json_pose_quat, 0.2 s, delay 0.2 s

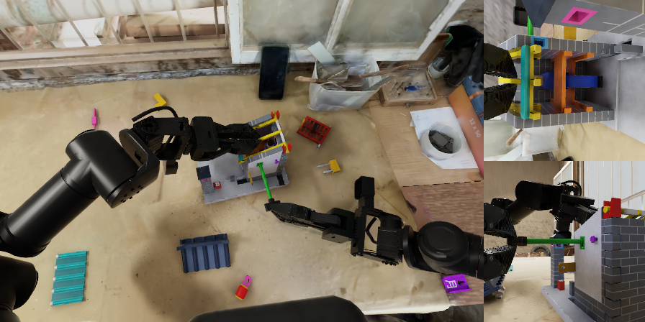R 301 -65 128, 33 94 0, 0 0 -100, 9. L 465 -44 154, 16 -89 -42, 98 18 0, 7. Camera 164 16 718, 40 -3 -91, -7 -100 0
{"right": {"position": [0.301, -0.065, 0.128], "rotation": [0.698, -0.696, 0.119, -0.117], "gripper": 0.009}, "left": {"position": [0.465, -0.044, 0.154], "rotation": [0.415, 0.539, 0.647, -0.345], "gripper": 0.007}}

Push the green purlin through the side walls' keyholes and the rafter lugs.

{"right": {"position": [0.308, -0.064, 0.128], "rotation": [0.697, -0.697, 0.119, -0.119], "gripper": 0.000}, "left": {"rotation": [0.415, 0.539, 0.646, -0.346], "gripper": 0.000}}
